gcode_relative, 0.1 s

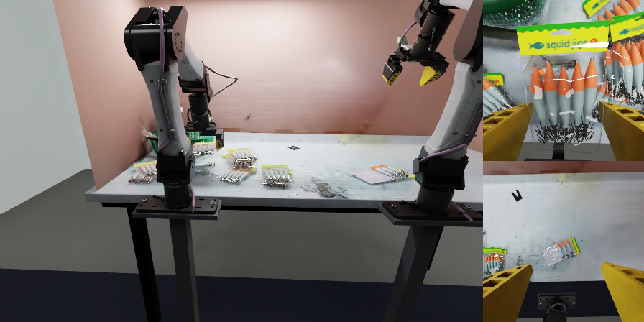R 280 -357 318, 46 -1 -89, 0 -100 2, 94. L 272 296 95, 25 0 -97, 6 -100 2, 90. Camera -519 126 329, 94 4 -33, 5 -100 0

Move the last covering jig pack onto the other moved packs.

T2 G91 G1 X4.5 Y-14.0 Z-0.1 A-0.1 B-0.1 C0.5 S49.6
